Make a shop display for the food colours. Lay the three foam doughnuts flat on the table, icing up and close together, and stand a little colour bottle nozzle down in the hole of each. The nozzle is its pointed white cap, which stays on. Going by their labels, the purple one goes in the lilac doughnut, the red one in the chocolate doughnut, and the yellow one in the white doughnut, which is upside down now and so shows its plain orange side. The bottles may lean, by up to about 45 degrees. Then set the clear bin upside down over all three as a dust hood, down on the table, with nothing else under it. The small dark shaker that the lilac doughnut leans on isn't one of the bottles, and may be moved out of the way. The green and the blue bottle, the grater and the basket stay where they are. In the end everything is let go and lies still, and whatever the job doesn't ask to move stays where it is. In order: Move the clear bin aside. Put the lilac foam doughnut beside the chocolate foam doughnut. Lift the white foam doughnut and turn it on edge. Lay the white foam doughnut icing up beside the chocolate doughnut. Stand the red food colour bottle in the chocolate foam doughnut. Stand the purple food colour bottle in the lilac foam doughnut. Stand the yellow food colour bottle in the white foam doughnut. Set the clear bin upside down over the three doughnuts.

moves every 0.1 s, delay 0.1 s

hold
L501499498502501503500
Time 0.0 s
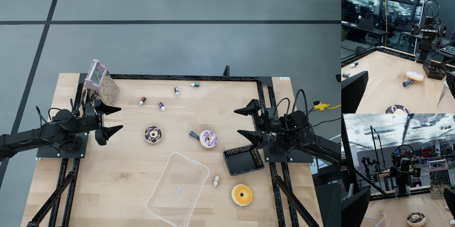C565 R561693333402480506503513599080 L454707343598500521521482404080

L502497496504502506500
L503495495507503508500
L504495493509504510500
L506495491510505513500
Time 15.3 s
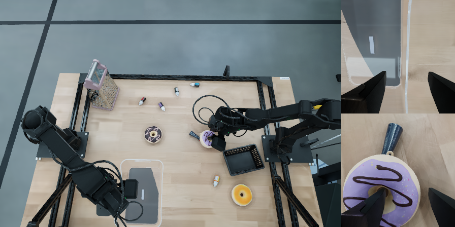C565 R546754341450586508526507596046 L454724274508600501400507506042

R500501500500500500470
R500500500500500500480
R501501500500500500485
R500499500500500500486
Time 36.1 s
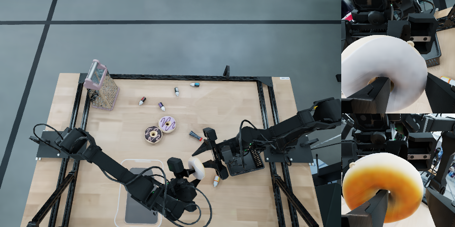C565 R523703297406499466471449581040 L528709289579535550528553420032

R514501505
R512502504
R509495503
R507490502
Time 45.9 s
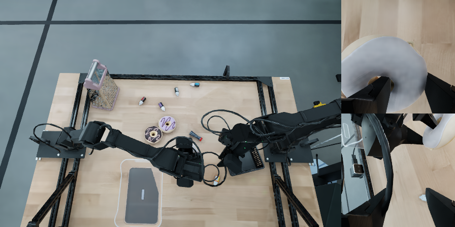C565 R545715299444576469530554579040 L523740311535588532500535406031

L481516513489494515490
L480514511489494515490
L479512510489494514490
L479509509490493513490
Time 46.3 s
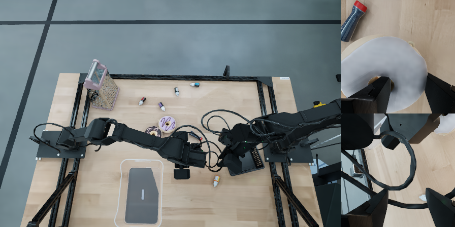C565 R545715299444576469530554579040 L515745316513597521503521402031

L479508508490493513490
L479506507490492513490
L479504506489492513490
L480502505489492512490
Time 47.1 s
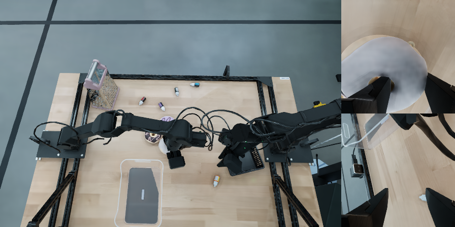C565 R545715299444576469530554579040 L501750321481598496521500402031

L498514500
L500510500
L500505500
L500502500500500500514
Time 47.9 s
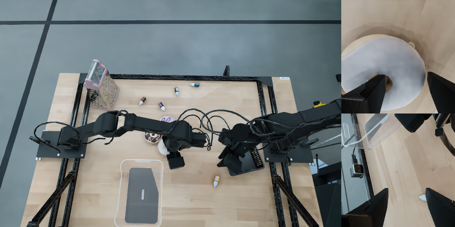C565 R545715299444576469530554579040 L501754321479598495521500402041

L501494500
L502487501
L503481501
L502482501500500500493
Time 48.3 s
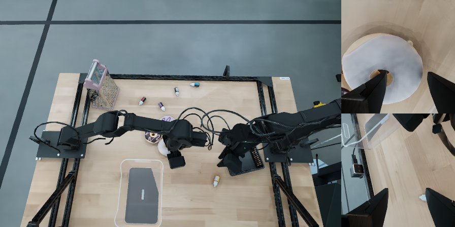C565 R545715299444576469530554579040 L502749321480598495522500402041

L502486500500500500493
L500494500500500500495
L500497500
hold
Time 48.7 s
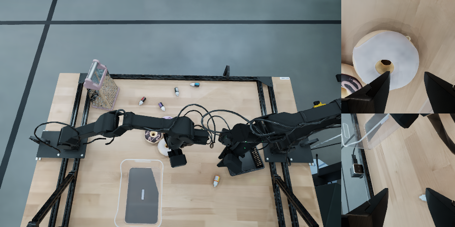C565 R545715299444576469530554579040 L502746321480598495522500402034

hold
hold
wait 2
L499501507500498500500
L498500524500493500500
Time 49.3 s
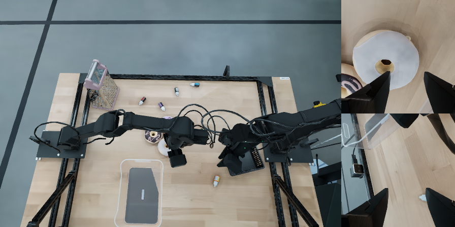C565 R545715299444576469530554579040 L502746322479598495522500402034

L495500547500487500500
L488499567500481500500
L479499580500477500500
L470500586500475499500
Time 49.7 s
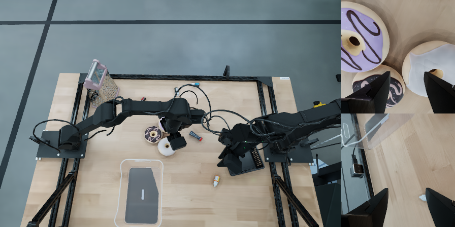C565 R545715299444576469530554579040 L498745346481598490544500410034

L461500586501473499500
L454500580501474499500
L451500569500476499500
L453501555500479500500
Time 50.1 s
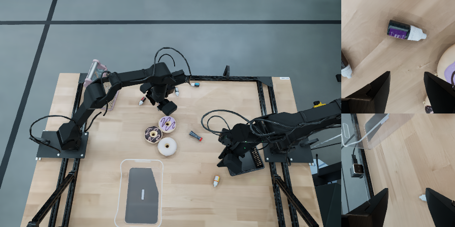C565 R545715299444576469530554579040 L481745379487598486573499432034

L462500539500484500500
L477500522501490500500
L491500508500496500500
hold
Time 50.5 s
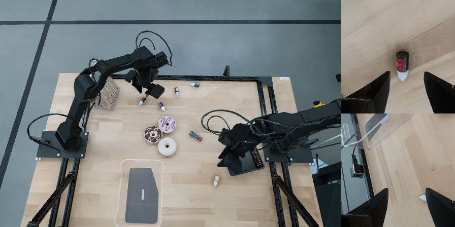C565 R545715299444576469530554579040 L470745390490598484583500444034

hold
hold
hold
L499504499
L498508499
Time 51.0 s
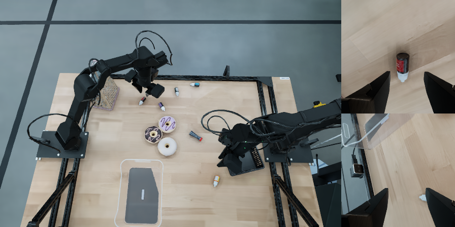C565 R545715299444576469530554579040 L470746390489598484583500444034

L496516497
L497521498
L497521497
L498519497
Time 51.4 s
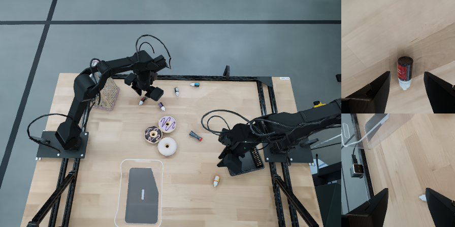C565 R545715299444576469530554579040 L469753389490598484583500444034

L499513498
L499508499
L499503500500499500472
L499502500500499500472
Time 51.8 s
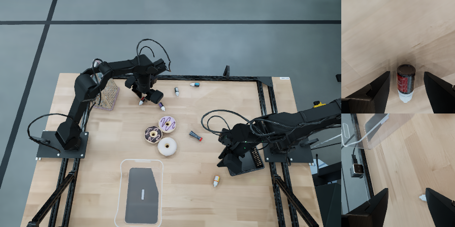C565 R545715299444576469530554579040 L469756388490598484583500444023

L499501500500500500484
L499500499500500500489
L499499499500500500489
L499497500500500500489
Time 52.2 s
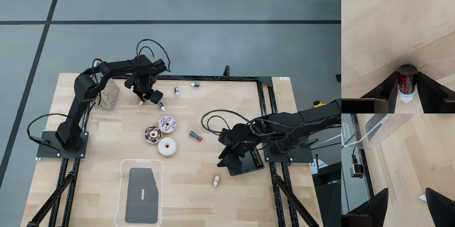C565 R545715299444576469530554579040 L469756388490598484583500445018

L499491499
L500486500
L500485500
L500487500
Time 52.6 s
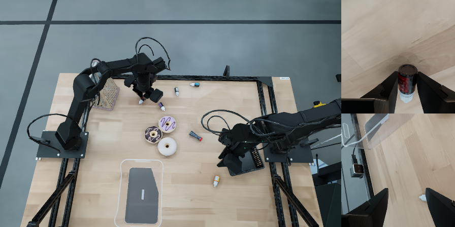C565 R545715299444576469530554579040 L469752388490598484583499445018

L499493500
L500497500
hold
hold
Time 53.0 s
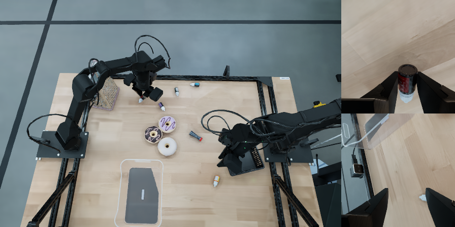C565 R545715299444576469530554579040 L469750388490598484583499445018

L501500499499501499490
L506502496498503496490
L512504492497506490490
L517505488496510485490
L522504485496514480490
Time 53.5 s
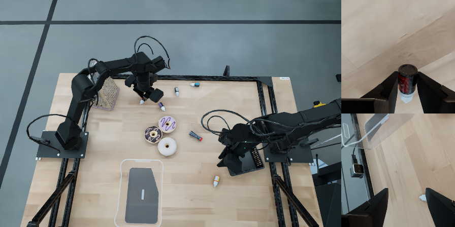C565 R545715299444576469530554579040 L473751385500598480578488439018

L526503481496518476490
L528500478496521473490
L528496475497523470490
L526492472499525467490
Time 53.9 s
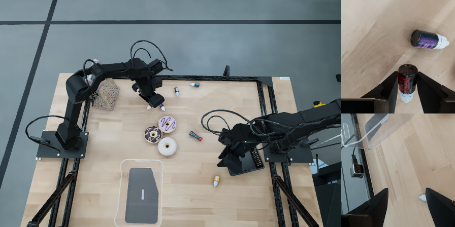C565 R545715299444576469530554579040 L483752377529591470550459424018

L523488469501526464490
L519483467503527462490
L514478466505527462490
L508475465507526462490
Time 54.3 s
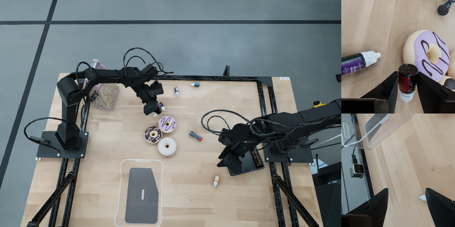C565 R545715299444576469530554579040 L491745364558568455495448415018

L501475464508525462490
L495475465508523464490
L490476467508520466490
L487477470508518469490
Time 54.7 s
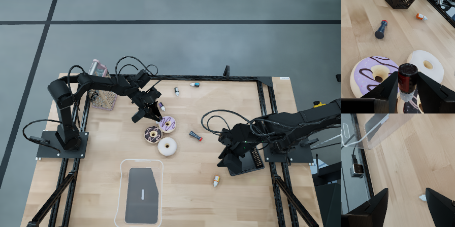C565 R545715299444576469530554579040 L490734350570539440447472420018

L485481473507515473490
L486485478506512477490
L488489484504509483490
L493493491503505490490
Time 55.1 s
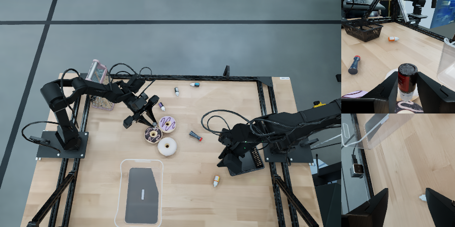C565 R545715299444576469530554579040 L485727342568520430429498430018

L497498496502502496490
hold
hold
hold
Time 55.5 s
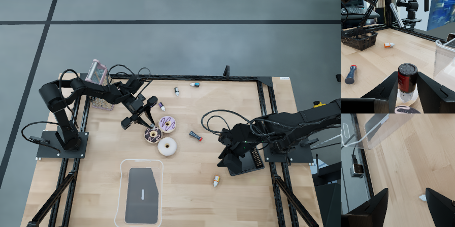C565 R545715299444576469530554579040 L484726341568519429428501431018

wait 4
L500506500
L500513500
L499523500
L499528500
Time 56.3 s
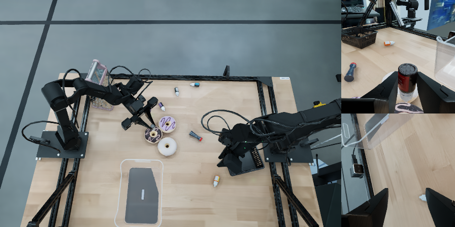C565 R545715299444576469530554579040 L484731341568519429428502431018

L499529500
L500528500
L500524500
L500521499
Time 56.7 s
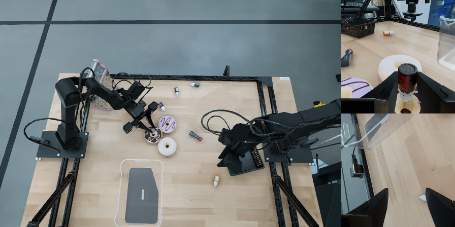C565 R545715299444576469530554579040 L484742341568519429428502431018

L499514500
L499510500
L500505500500500499515
L500502500500500500515
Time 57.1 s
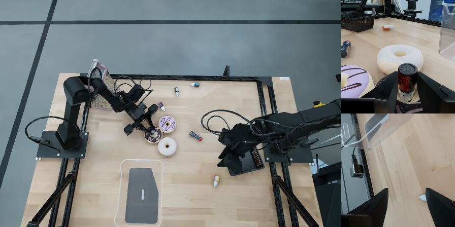C565 R545715299444576469530554579040 L484746341568518429428503431020

L500501500500500500512
hold
L497500503
L493499505
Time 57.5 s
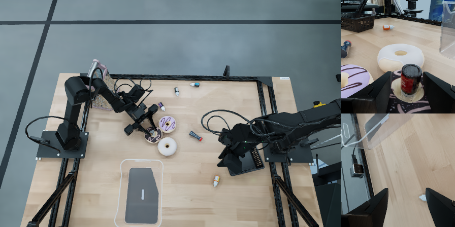C565 R545715299444576469530554579040 L484746341568519429428503431032

L490492510
L488487512
L490484511
L491485507
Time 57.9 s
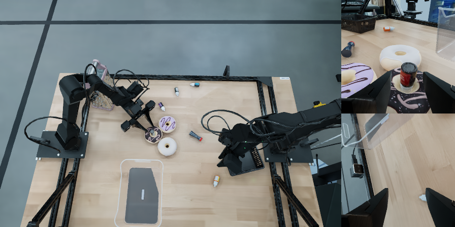C565 R545715299444576469530554579040 L479742345568518429428503431032

L496491503
L499497500
hold
hold
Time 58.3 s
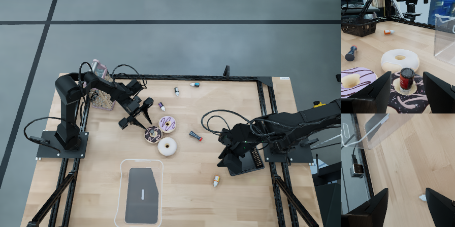C565 R545715299444576469530554579040 L479740346568518429428502431032

hold
hold
L501501502501500501500
L504502507502499502500
L510504516505499503500
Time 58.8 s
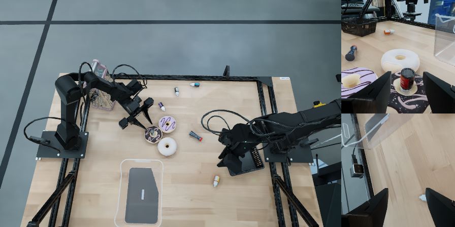C565 R545715299444576469530554579040 L479740347568520429428503431032

L514506523506499505500
L517507529509499506500
L516509532510500507500
L516508536511501507500
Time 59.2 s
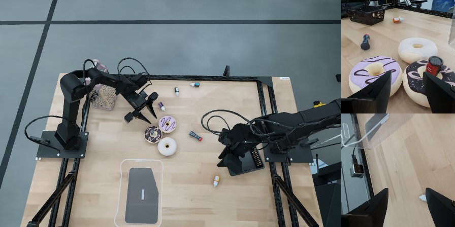C565 R545715299444576469530554579040 L486743357567533433428506431032

L514508536511502509500
L511507536512503509500
L506506536512504510500
L502505534511505510500
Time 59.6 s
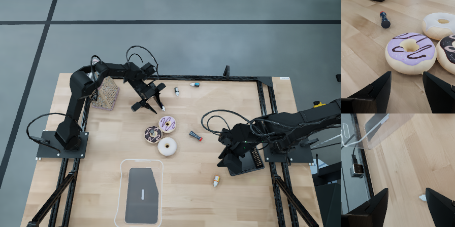C565 R545715299444576469530554579040 L491746371559551437424508435032

L499502531510506509500
L496501527508507509500
L493500522507507508500
L492499518506506508500
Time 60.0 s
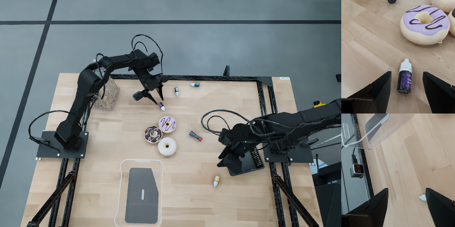C565 R545715299444576469530554579040 L489747381545564438417504444032

L492499514505506506500
L493498510503504504500
L495499506502503502500
L498500503
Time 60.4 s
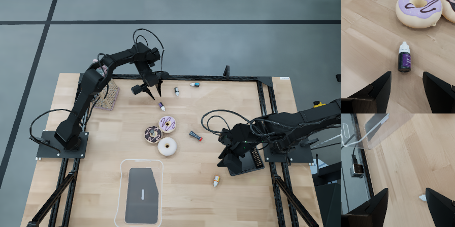C565 R545715299444576469530554579040 L487747386538570439414503449032

hold
hold
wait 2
L503503497
L505506494
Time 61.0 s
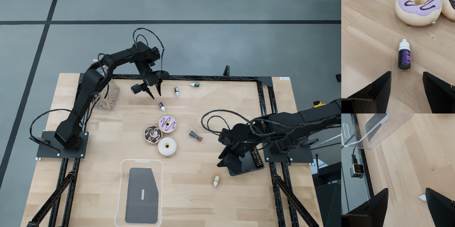C565 R545715299444576469530554579040 L487747386537570439413503450032

L508512490500501501500
L510514487
L509514487
L507514488
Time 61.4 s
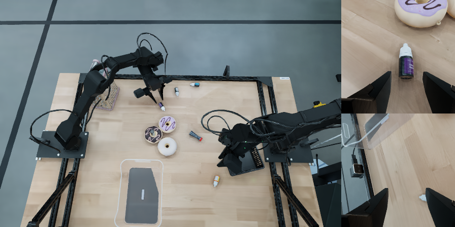C565 R545715299444576469530554579040 L491752380535571439413501451032

L504508493
L503505495
L501502498499501499474
L501500500500501499474
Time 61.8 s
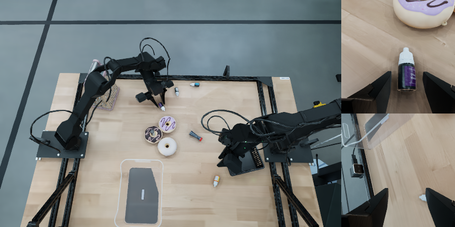C565 R545715299444576469530554579040 L492755379536571439413502451021

L500500500500500500485
L500500500500499500489
L499499500500500500489
L499497500500500500489
